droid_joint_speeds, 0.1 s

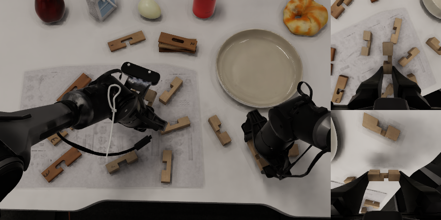R joints 30 99 -45 2 39 92, 229 -174 47, -2 3 -100, -91 -42 0, 69. L joints -41 105 -58 4 31 -19, 294 84 55, 20 -15 -97, -37 -93 7, 18. Camera -1 26 859, 37 0 -93, 4 -100 1

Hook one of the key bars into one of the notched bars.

[0.00, 0.00, 0.00, 0.00, 0.00, 0.00, 0.43, -0.15, 0.02, 0.23, 0.09, -0.77, 0.15, 0.94]
